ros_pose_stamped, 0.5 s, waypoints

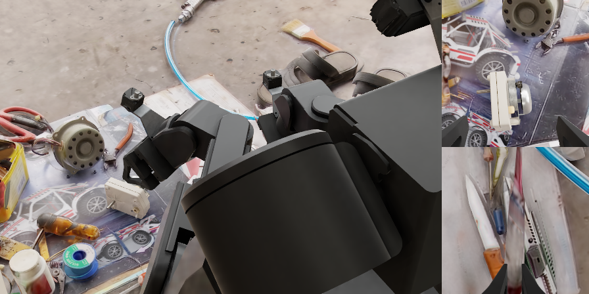R 500 -145 70, 41 -5 -91, -12 -99 0, 11. L 545 92 110, 58 31 -76, 46 -89 -1, 73. Camera -296 421 945, 65 -37 -67, -49 -87 0
right_pose: {position: {x: 0.5002, y: -0.1455, z: 0.0700}, orientation: {x: 0.976, y: -0.060, z: 0.208, w: 0.011}}
right_gripper: {position: 0.0111}
left_pose: {position: {x: 0.5445, y: 0.0917, z: 0.1097}, orientation: {x: -0.911, y: -0.219, z: -0.337, w: 0.086}}
left_gripper: {position: 0.0729}

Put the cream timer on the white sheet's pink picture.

right_pose: {position: {x: 0.5009, y: -0.1456, z: 0.0696}, orientation: {x: 0.976, y: -0.060, z: 0.208, w: 0.011}}
right_gripper: {position: 0.0047}
left_pose: {position: {x: 0.5390, y: 0.0834, z: 0.1063}, orientation: {x: -0.910, y: -0.238, z: -0.330, w: 0.086}}
left_gripper: {position: 0.0739}
